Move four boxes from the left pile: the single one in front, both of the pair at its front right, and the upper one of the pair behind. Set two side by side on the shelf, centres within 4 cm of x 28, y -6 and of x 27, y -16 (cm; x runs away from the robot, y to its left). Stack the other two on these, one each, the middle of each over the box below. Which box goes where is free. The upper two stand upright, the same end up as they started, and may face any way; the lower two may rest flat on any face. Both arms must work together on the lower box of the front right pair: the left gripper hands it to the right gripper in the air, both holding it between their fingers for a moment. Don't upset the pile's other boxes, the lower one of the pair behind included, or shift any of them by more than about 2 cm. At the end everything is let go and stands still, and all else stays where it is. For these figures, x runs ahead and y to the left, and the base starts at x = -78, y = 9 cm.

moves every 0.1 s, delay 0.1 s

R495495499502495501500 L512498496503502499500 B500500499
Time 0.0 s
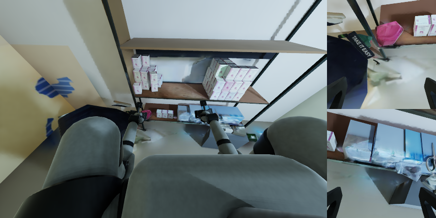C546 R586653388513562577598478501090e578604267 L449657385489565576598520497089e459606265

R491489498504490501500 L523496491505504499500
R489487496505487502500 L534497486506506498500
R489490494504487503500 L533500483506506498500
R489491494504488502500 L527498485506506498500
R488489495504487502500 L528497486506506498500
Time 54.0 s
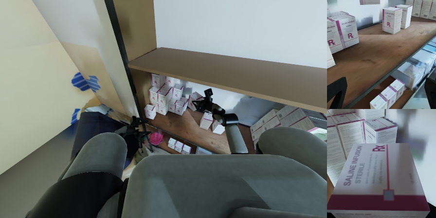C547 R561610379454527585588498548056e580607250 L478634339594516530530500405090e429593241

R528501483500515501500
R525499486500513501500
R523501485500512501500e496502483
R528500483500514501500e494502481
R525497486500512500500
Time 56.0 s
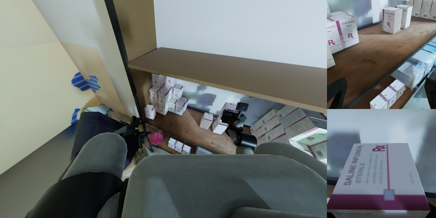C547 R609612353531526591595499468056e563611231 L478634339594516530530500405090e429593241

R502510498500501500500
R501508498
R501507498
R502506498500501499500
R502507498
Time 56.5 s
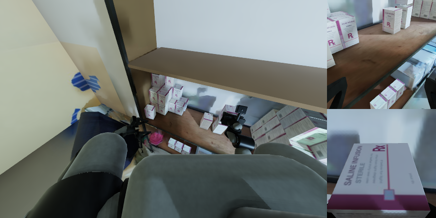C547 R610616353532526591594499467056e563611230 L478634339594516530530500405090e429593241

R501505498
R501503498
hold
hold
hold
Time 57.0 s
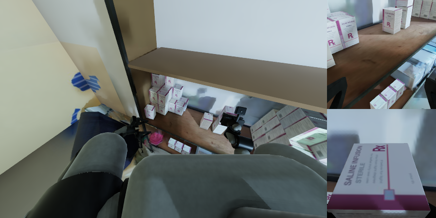C547 R610618353532526591594499467056e563611230 L478634339594516530530500405090e429593241

R500500499500501499524
R500500499500501500524
R500500499500500500516
hold
hold
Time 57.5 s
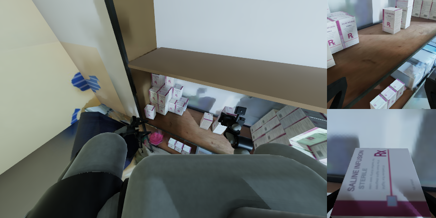C547 R610617353533526591594499466079e561611227 L478634339594516530530500405090e429593241

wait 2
R495500485502500500500
R490499472505500499500
R484503464505499499500
R480507465504498499500
R477504468504497499500
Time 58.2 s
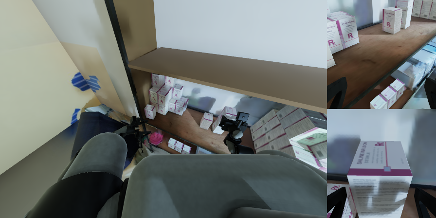C547 R605615341534517593594500466079e562608218 L478634339594516530530500405090e429593241

R471508484501493499500e563472469
R462510500499488499500e535485489
R460510507499488500500
R476505506499492499500
R476505509499491499500e496504504
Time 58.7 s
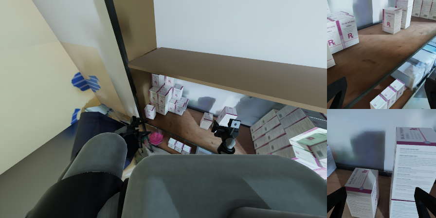C547 R589619339519516597598499481079e576601208 L478634339594516530530500405090e429593241

R470506513499490499500e493507508
R464508515498489501500
R478506511498492500500
R478505512499492500500
R470509513498490500500e500506512
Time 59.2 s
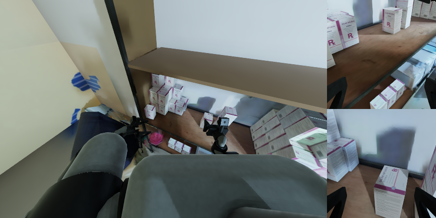C547 R577621343507518598600500493079e576603211 L478634339594516530530500405090e429593241

R463509515498487500500e500506515
R477505511499492499500
R477506512499492499500
R470508513498490499500
R464509515498488499500
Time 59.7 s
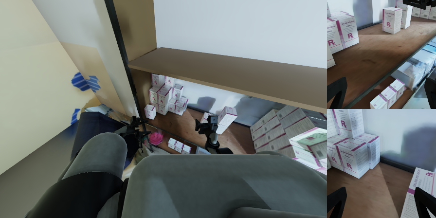C547 R562625349490520597599500510079e577604217 L478634339594516530530500405090e429593241

R477505511499492499500
R477506511499491499500
R471508513498489499500
R463509515498488499500
R476504512499492499500
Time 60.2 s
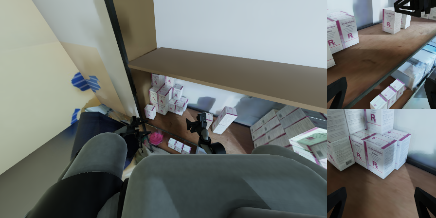C547 R547629355474522594596500527079e579606226 L478634339594516530530500405090e429593241

R476505511499492499500
R472507513499490499500
R464508515499488499500
R477504512499492499500
R476503512499492499500
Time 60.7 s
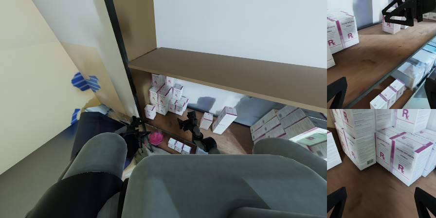C547 R533632359460525588591500541079e580607236 L478634339594516530530500405090e429593241

R470507513499490499500
R463507515499488499500
R476502512500492499500
R476501513500492499500
R470506513499490499500
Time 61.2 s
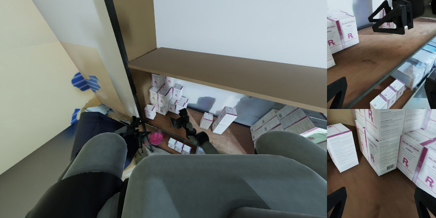C547 R521635365448527581584500554079e578608246 L478634339594516530530500405090e429593241

R463507514499488499500
R475501512500492500500
R476500513500492499500
R470504513500490499500
R466505513500489499500
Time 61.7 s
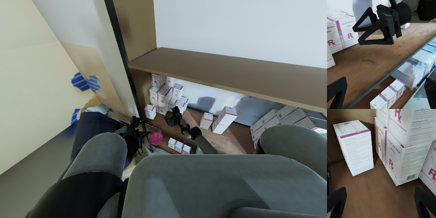C547 R506640370436530570574500567079e574607256 L478634339594516530530500405090e429593241

R473500512500492500500
R479499510500493500500
R482501508500494499500
R484502506500494499500
R485500505500495500500
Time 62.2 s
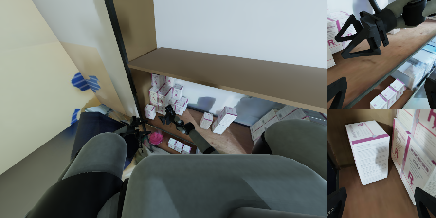C547 R496642374428531563566500575079e569606265 L478634339594516530530500405090e429593241

R488499505500496500500
R489499504500497499500
R490499504501497499500
R491500503500497500500
R491501503500496500500
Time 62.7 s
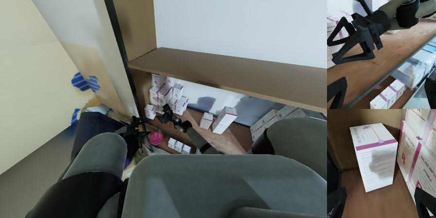C547 R492642375426531560563500578079e567605269 L478634339594516530530500405090e429593241

R493500502
R495498502
R497498501
R497499501
R498500500
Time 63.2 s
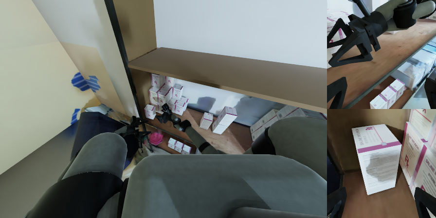C547 R490642376425531558561500579079e566604271 L478634339594516530530500405090e429593241

R498500500
R498499500
R498499500
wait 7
R490505506500501500510
R480509512500501500510
R474504516500501501506
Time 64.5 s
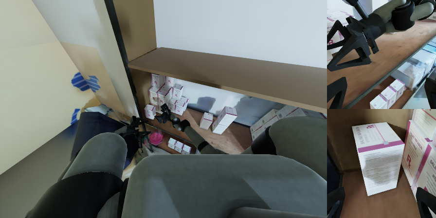C547 R486645377425532557560500580087e563603273 L478634339594516530530500405090e429593241

R477497518
R481496518
R488499514
R491500511
R493499510
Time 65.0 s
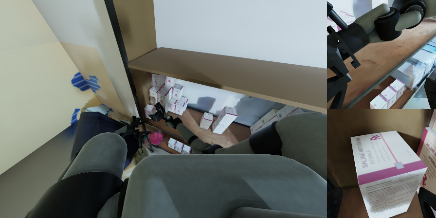C547 R476646382424532557560501580088e553600281 L478634339594516530530500405090e429593241

R495498509
R495497508
R496499508
R496500507
R496499507
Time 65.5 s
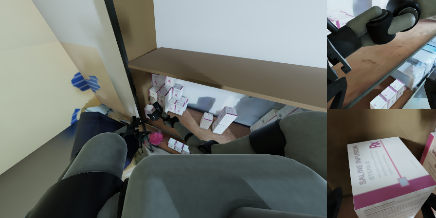C547 R473646385424532557560501580088e549597284 L478634339594516530530500405090e429593241

R498498507
R500498505
R502498504
R503500503
R503500503
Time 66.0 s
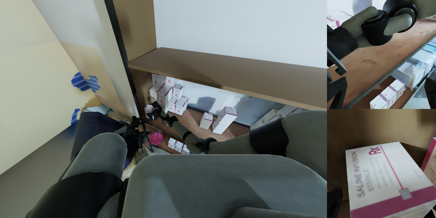C547 R472646386424531557560501580088e547596286 L478634339594516530530500405090e429593241

R503500503
R503499503
R503499503
R503499503
R503499502
R503499503
R503501502
R503501501
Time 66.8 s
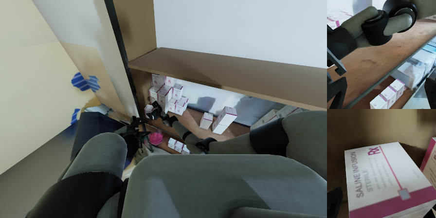C547 R472646386424531557561500580088e547596286 L478634339594516530530500405090e429593241

R502500502
R502501501
R502501501
R502500501
R502500502
R503501501
R502500501
R502501501
R503501501
R502501501
R502501501
R502501501
R502501501
R502501501500502500495
R502501501500501500495
R501501500500501500490
R501501500500500500490
R501501500500500500490
R501501500500500500490
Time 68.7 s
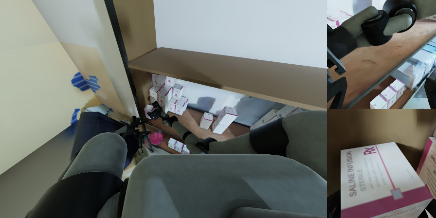C547 R472646387425531558561500579072e547596286 L478634339594516530530500405090e429593241

R501500500500501500490
R501500500500500500490
R501501500500500500490
R501501500500500500490
R501501499500500500495
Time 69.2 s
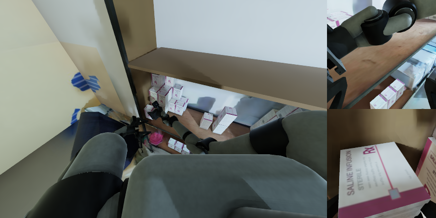C547 R472646387425531558561500579064e548597285 L478634339594516530530500405090e429593241

R500500499500500500495
R510492493500502500495
R519481487500503500505
R528481483500506501500
R534492481499508500500
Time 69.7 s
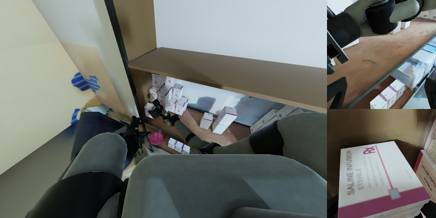C547 R477637384427530561564499577064e554600279 L478634339594516530530500405090e429593241

R533494479498509500500
R519497484499505500500
R519493486500505500500
R524488485500507501500
R530482483500509501500
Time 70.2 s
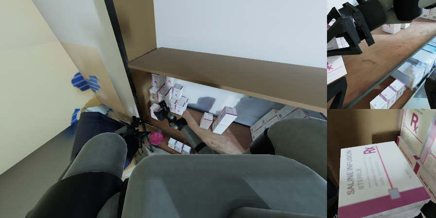C547 R491631376436530571574498567064e564606266 L478634339594516530530500405090e429593241

R522495486498506500500
R524496488499507500500
R531491489499510501500
R535484488500511501500
R524493491499507500500
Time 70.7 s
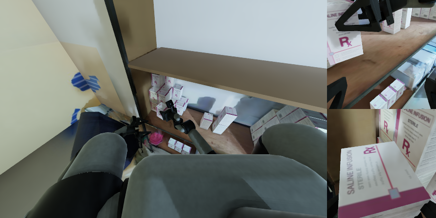C547 R504626371446531578582499557064e569608257 L478634339594516530530500405090e429593241

R524495492499507500500
R531492493500510501500
R537487494501512501500
R525494494499508501500
R524494494499507501500
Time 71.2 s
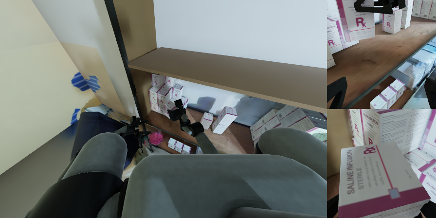C547 R519621369459531586590499543064e572609248 L478634339594516530530500405090e429593241

R531491495499509501500
R537488495500512500500
R524493495500508500500
R523494494499508501500
R531492494499510501500
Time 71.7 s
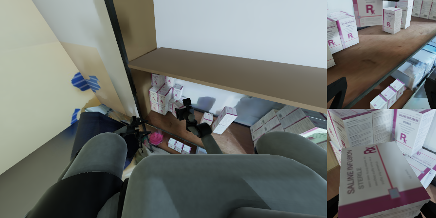C547 R531617367472531591595499530064e572610243 L478634339594516530530500405090e429593241

R537487495500512500500
R523491496500507501500e489503489
R523492496500508501500e485504489
R529491496500510501500
R537488496501512501500
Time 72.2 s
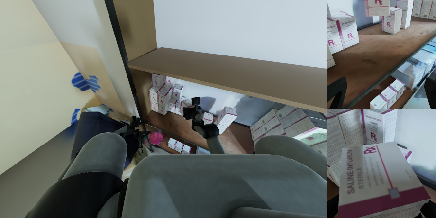C547 R549612366490532594599499511064e568611239 L478634339594516530530500405090e429593241

R527491497501509501500
R525494496500509501500
R530495495500511501500e499501498
R539493496501515500500e510499500
R521495497500508500500
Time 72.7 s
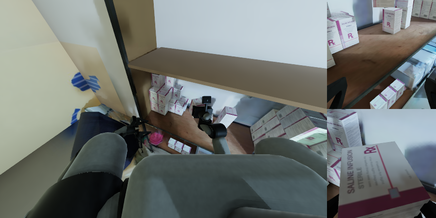C547 R565610363508532594600499492064e565611238 L478634339594516530530500405090e429593241

R521495499501508500500
R531496499501512500500e480504501
R536497498501514500500e470505502
R530503497500512502500
R527506497500511501500
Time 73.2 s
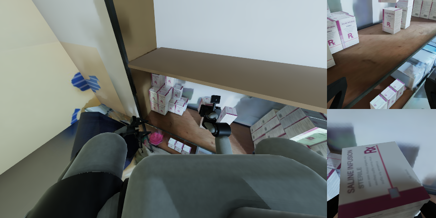C547 R577609363524531592597499475064e561612239 L478634339594516530530500405090e429593241

R525506498500510500500
R520504498500509500500e473501505
R512501499501505500500e471501504
R504505500501502502500
R503510499
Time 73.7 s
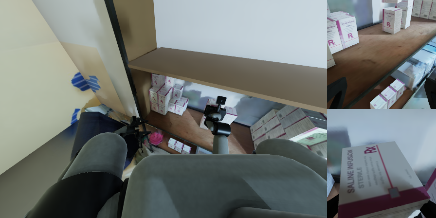C547 R586611363535531588593499463064e552613241 L478634339594516530530500405090e429593241

R502508499e498500498 Le500500499
R502506499500501500500e498500498
R501505500
R503507499
R503507499501501500500
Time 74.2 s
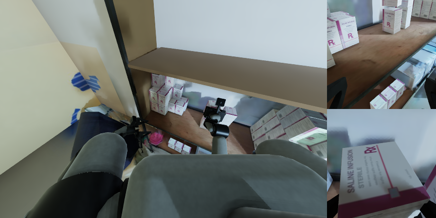C547 R587614363536531588593499463063e551613240 L478634339594516530530500405090e429593241

R504508499
R502507499
R502503499
hold
hold
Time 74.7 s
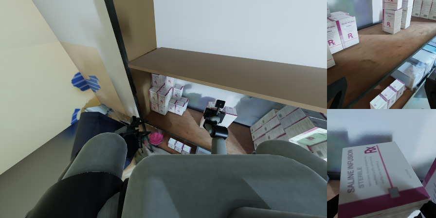C547 R588617362537531588592498461063e551613239 L478634339594516530530500405090e429593241

hold
hold
hold
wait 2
R500500500500501500523
R499500500500501500523
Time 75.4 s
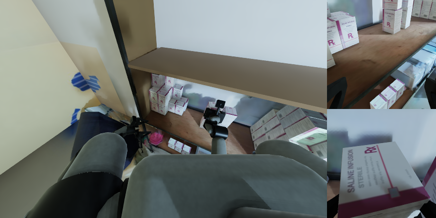C547 R588617362537531588592499461071e551613239 L478634339594516530530500405090e429593241

R500500500500501500515
hold
hold
hold
hold
R496501491501499499500
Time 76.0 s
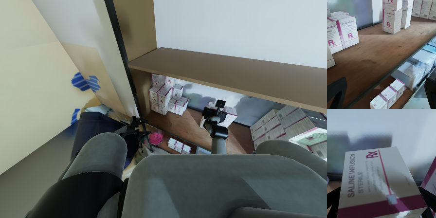C547 R588616363537530588592499461085e550612238 L478634339594516530530500405090e429593241

R492500483502498499500
R490502476503498498500
R491504476503498498500e495496470
R492503479502498498500e491496474
R494503487
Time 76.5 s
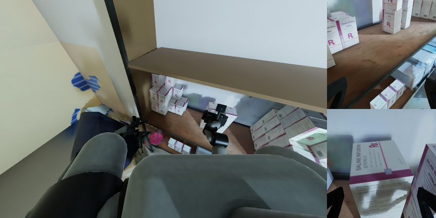C547 R585615353537524590593499463085e551611229 L478634339594516530530500405090e429593241

R494502491501498500500
R495500491502498499500
R495501490
R497501492500498497500
R497499494
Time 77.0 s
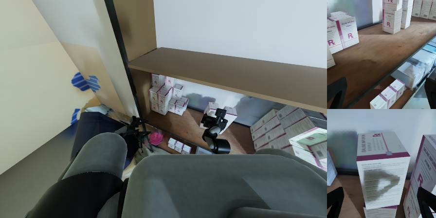C547 R582615349535521592594499465085e559609221 L477634339594516530530500405090e429593241

R497499493501499499500
R497501491501499499500 L501498500
R497501493 L501498501
R498501496 L501498501
L501498501
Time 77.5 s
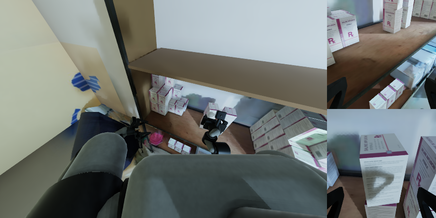C547 R581616347534519592594500465085e561609219 L477636339594516530530499405090e430594241

L501498500
L501498500
L501498500
hold
L501498501
hold
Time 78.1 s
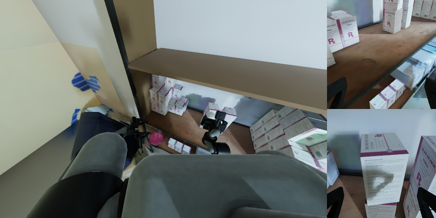C547 R581616347534519592594499465085e561609219 L477636339594516530530499405090e430594241

hold
hold
hold
hold
hold
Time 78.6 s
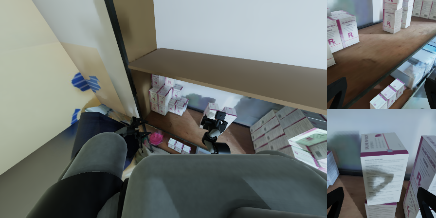C547 R581617347534519592594499465085e561609219 L477636339594516530530500405090e430594241

hold
hold
hold
hold
hold
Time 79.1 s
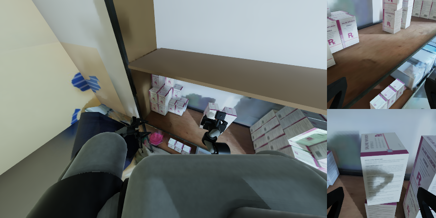C547 R581617347534519592594499465085e561609219 L477635339594516530530500405090e430594241

done
